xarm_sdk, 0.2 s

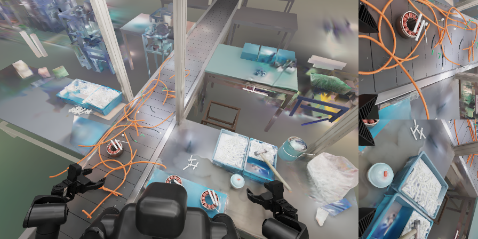R 258 -443 224, 72 25 -65, 33 -94 1, 94. L 268 400 221, 68 -33 -65, -42 -91 1, 94. Camera -53 -64 1149, 62 4 -78, 7 -100 0
right.set_servo_cartesian([258.3, -443.1, 223.9, 178.8, -49.6, 20.4])
right.set_gripper_position(845)
left.set_servo_cartesian([268.1, 399.7, 221.2, 178.8, -49.1, -23.9])
left.set_gripper_position(846)

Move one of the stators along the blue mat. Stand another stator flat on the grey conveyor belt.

right.set_servo_cartesian([253.2, -415.1, 202.7, 178.7, -40.5, 20.3])
right.set_gripper_position(717)
left.set_servo_cartesian([278.1, 332.8, 202.7, 180.0, -41.1, -30.5])
left.set_gripper_position(729)
